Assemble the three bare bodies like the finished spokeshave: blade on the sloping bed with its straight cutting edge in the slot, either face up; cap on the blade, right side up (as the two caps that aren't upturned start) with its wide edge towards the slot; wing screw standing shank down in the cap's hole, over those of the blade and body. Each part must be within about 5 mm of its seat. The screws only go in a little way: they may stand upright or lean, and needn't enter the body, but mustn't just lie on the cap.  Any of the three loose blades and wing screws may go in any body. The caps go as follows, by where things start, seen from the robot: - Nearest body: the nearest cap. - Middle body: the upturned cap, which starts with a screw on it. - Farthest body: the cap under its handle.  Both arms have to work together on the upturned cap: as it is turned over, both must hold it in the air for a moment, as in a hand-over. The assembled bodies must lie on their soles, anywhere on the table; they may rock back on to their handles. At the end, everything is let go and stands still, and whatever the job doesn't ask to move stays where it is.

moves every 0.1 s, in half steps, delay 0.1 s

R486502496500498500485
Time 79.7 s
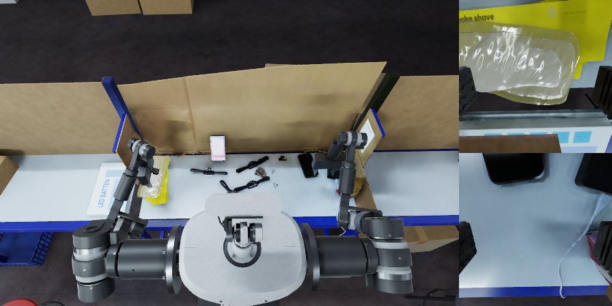C556 R615796416502600501600498502080e624777349 L399799407499600499501499400080e380775340

R476502495500496500485 L504498502
R446504487500490500493 L504498502
R422506481500486500500
R397510474500482500500
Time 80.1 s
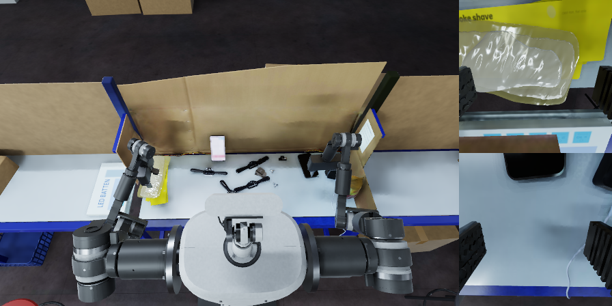C556 R607797414502600501600498508067e620778348 L399799407499600498501498400080e380775340

R382512469500480500500
R377512467498478501500e455504494
R375510468498478501500e457500497
R380510468499478498500
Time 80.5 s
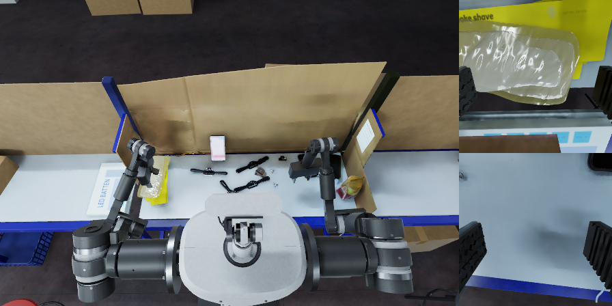C556 R583800407501600501597499523067e610780345 L399799407499600498501499400080e380775340

R376508470500478500500
R373508469499478503500
R375508468498480501500
R377508467500480500500
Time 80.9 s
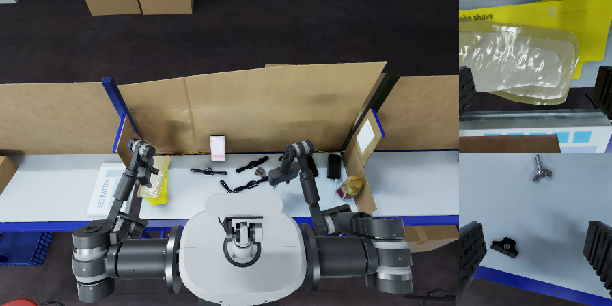C556 R558802401501600500592499538067e598780344 L399799407499600499501499400080e380775340

R375508468500478500500e442484504
R375508468498478501500e444480507
R376506470500478500500
R383510471500480500500
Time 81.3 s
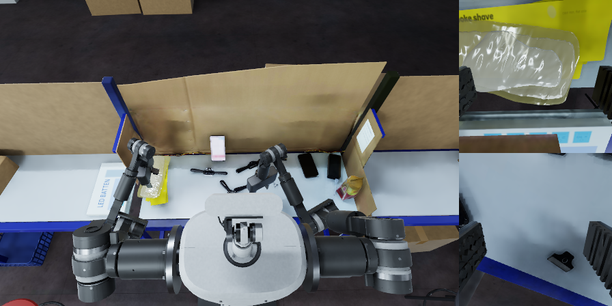C556 R533804395501600500585499552067e585777344 L399799407499600499501499400080e380775340

R391514471498480501500
R418518478498484501500e468480509
R443522485500490500500e487484514
R477520497
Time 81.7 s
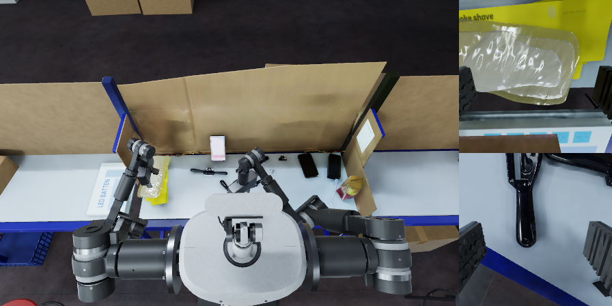C556 R511808389500600500577500563067e575773344 L399799407499600499501499400080e380775340

R497518499
R503510501
R503504501e508498509
Re509496511
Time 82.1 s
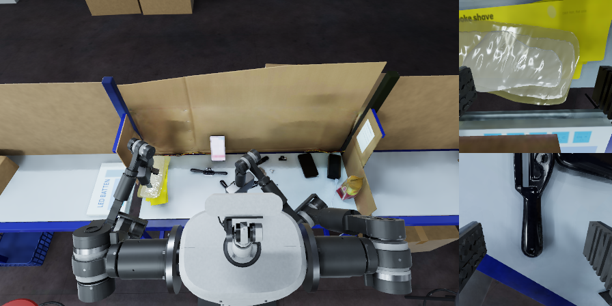C556 R510810388499600500577501564067e575773344 L399799407499600499501499400080e380775340

R505502504
R505502504
R502502503
R502500503
hold
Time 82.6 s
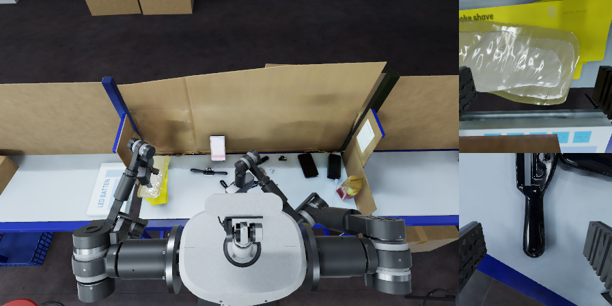C556 R510810388500600500577500564067e576773345 L399799407499600499501499400080e380775340

hold
hold
R502512499500500500469
R502522496500500500469
R503538494499502498484
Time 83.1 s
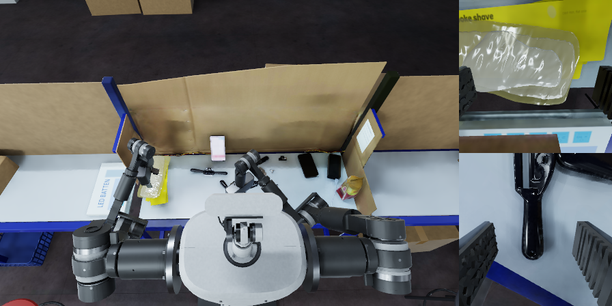C556 R510811389499600500577500564046e576773345 L399799407499600499501499400080e380775340

R504550491e521510497
R506548490e523508500
R510542497501502497500
R508528498
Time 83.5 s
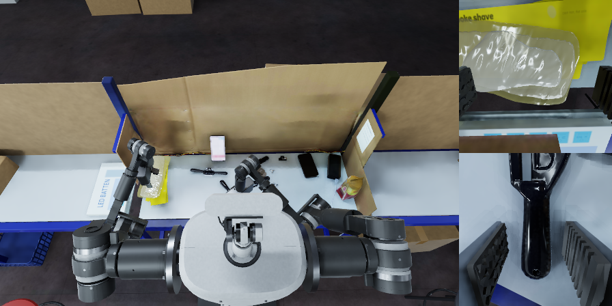C556 R510820387500600500578500563037e579775344 L399799407499600499501499400080e380775340

R505518497
R503508501
Re508496509
Re508496509
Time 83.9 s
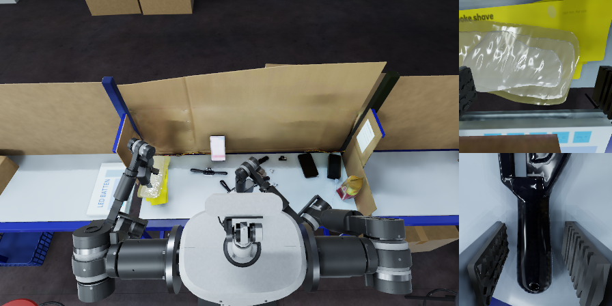C556 R511823387500600500578500562037e580776343 L399799407499600499501499400080e380775340

R504500502
hold
hold
hold
R500502500500500500464
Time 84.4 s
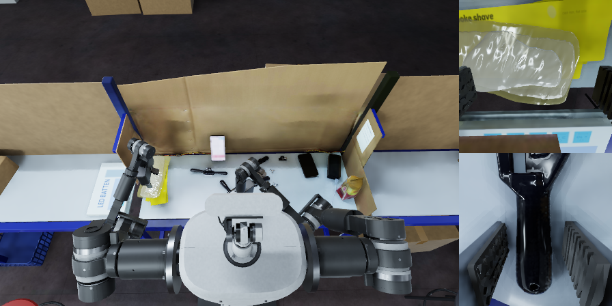C556 R511824387500600500578500562037e581775344 L399799407499600499501499400080e380775340

R500500500500500500464
R500500500500500500478
R500500500500500500478
R500500500500500500478
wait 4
R500494500
R501486502
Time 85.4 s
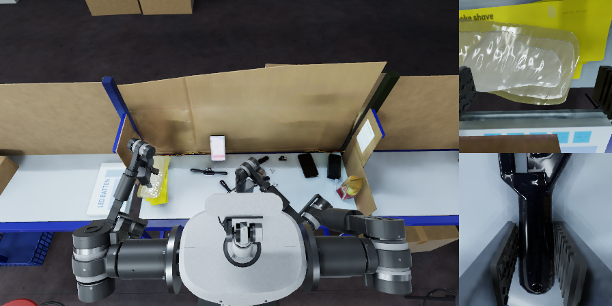C556 R511823387501600500578500562023e581775344 L399799407499600499501499400080e380775340

R502474503500496500490
R504466502500492500490
R510474506500476500490
R515486510501462502490e534484538
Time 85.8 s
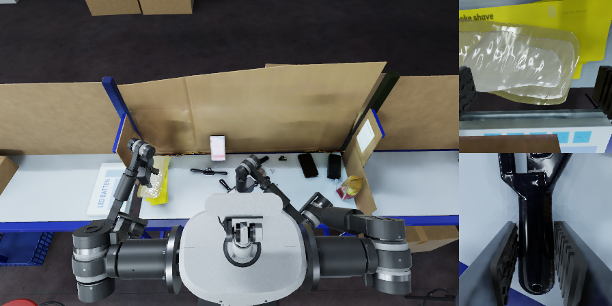C556 R512819387501600499574500567023e582774346 L399799407499600499501499400080e380775340

R520494511502454499490e545482541
R527498514502448499490
R526500513500448500490
R526504513502452499490
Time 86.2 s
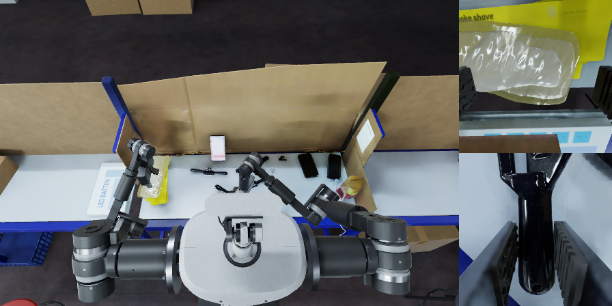C556 R515817388500600499545501589023e589771353 L399799407499600499501499400080e380775340

R518514511502466499490
R513524506500478500490
R507526500500490500490
R503524501
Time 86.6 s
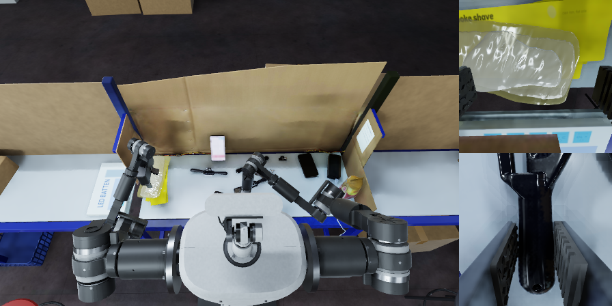C556 R518820390500600500524500597023e594770356 L399799407499600499501499400080e380775340

R500516500
R502508499
hold
hold
